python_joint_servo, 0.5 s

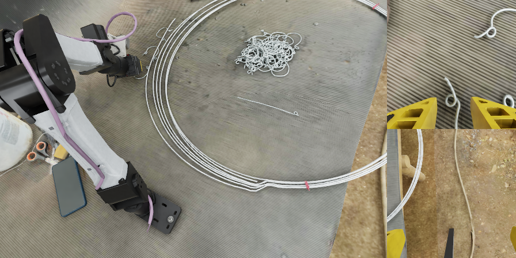R joints -13 77 96 -83 -6 -11, 276 -336 306, 46 0 -89, -1 -100 0, 94. L joints 43 114 63 -3 7 11, 359 594 17, 51 31 -80, 50 -87 -2, 30. Camera 53 14 568, 29 40 -87, 47 -85 -24
right.servo_j([-0.230, 1.350, 1.684, -1.441, -0.100, -0.188])
right.gripper.move(0.094)
left.servo_j([0.745, 1.985, 1.107, -0.058, 0.125, 0.190])
left.gripper.move(0.030)

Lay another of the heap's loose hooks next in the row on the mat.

left.servo_j([0.733, 1.889, 1.193, -0.254, 0.133, 0.178])
